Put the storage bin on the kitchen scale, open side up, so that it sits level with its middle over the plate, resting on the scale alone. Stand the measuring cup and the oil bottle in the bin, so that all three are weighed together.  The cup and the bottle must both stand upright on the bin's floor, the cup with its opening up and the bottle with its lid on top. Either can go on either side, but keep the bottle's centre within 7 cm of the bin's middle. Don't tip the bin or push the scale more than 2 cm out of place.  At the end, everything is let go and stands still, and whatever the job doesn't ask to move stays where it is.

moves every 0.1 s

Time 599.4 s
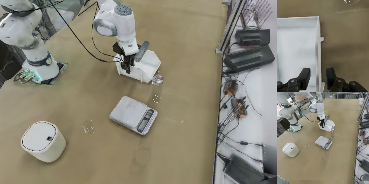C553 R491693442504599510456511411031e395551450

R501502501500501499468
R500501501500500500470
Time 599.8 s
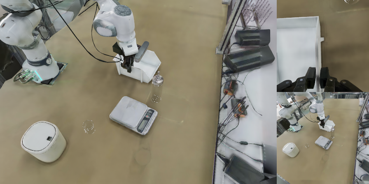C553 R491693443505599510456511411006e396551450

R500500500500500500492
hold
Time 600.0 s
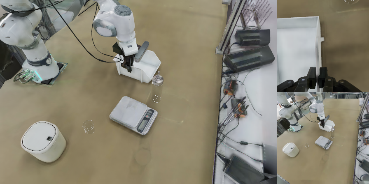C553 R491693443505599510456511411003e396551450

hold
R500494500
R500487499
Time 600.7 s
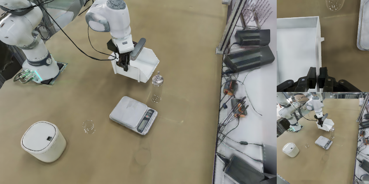C553 R485681430505599510455511411003e384548450

R470484443
R471483444
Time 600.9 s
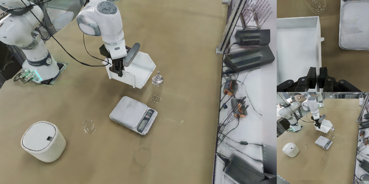C553 R479677418506599510454511412003e380547449

R472481446
R472482445500501501497
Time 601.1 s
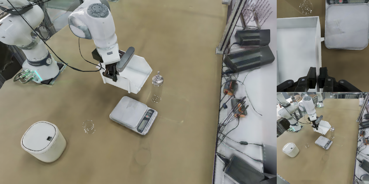C553 R473674406506599510454511412003e376546448

R474483444
R476484443
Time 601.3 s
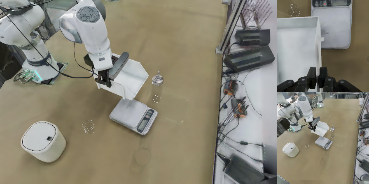C553 R467670394506599510453511412003e374546447

R483488443500501500497
R490492443
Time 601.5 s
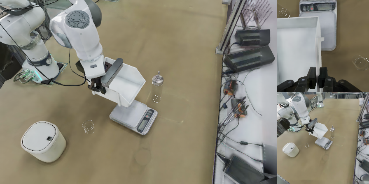C553 R464668382506599509452511413003e375546444

R507502451
R518507459501501501497
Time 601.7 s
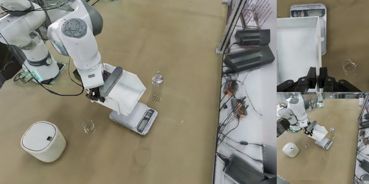C553 R465669372506599509452511413003e381548440

R531513473
R537516481
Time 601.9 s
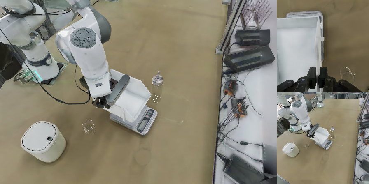C553 R472672367505599509451511414003e389551436

R530513491
R519509496
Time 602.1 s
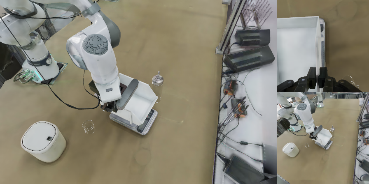C553 R478675365505599510451511413003e394554433

R505501499
R502498500
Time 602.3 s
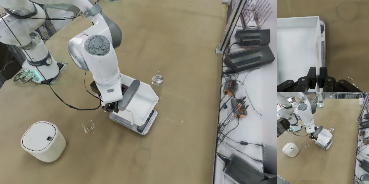C553 R479675365505599510451511413003e395554433

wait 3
R499504497
R499509494
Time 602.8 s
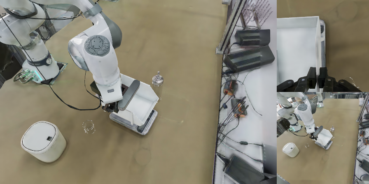C553 R478676365505599510451511414003e396555433

R499516493
R501518494
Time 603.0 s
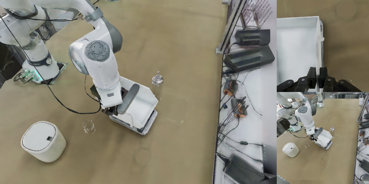C553 R478679364505599510451511414003e397556431

R501515498
R500512499
